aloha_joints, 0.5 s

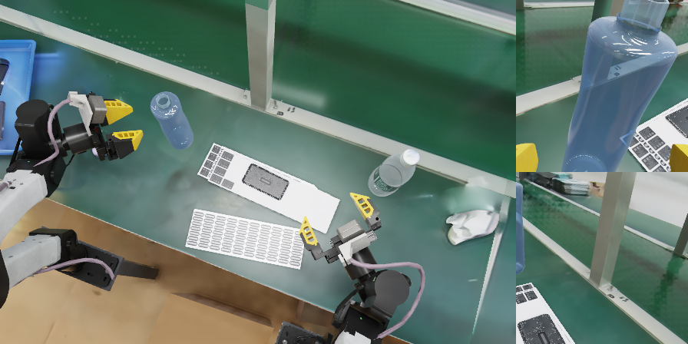R joints -7 53 10 40 -54 -14, 268 -199 203, 69 73 -2, 72 -67 19, 93. L joints 18 69 22 21 61 8, 309 252 167, 69 -69 -21, -65 -72 24, 66. Camera 74 -122 1031, 25 9 -96, 35 -94 0
[0.318, 1.211, 0.392, 0.375, 1.072, 0.145, 0.70, -0.130, 0.918, 0.171, 0.693, -0.939, -0.239, 0.99]

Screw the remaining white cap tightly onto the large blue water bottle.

[0.332, 1.000, 0.455, -0.175, 0.654, -0.223, 0.69, 0.445, 1.299, 0.349, 0.817, -0.541, -0.121, 1.00]
